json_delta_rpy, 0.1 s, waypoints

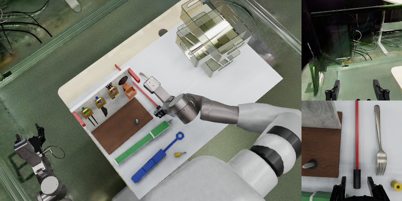R 339 -216 49, 37 3 -93, 7 -100 0, 45. L 577 246 120, 95 -13 -27, -14 -99 -3, 70. Camera 109 34 1206, 23 -20 -95, -64 -77 0

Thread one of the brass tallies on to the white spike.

{"right": {"position": {"x": -1.3, "y": 4.3, "z": 22.2}, "rotation": {"roll": 1.3, "pitch": -4.8, "yaw": 0.2}}}
